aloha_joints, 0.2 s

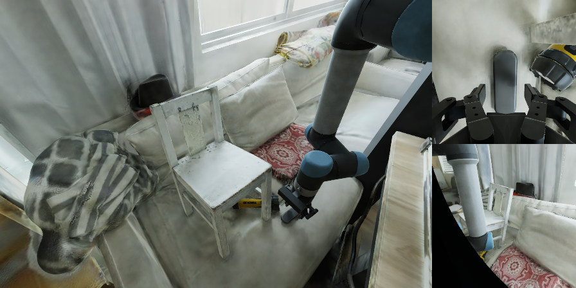R joints -133 14 81 -185 -90 -25, 231 441 112, 0 0 -100, 95 -32 0, 54. Camera 228 880 825, 48 -54 -69, -79 -61 -6
[-2.330, 0.244, 1.412, -3.231, -1.568, -0.428, 0.63]

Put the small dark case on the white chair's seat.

[-2.330, 0.298, 1.342, -3.216, -1.569, -0.427, 0.64]
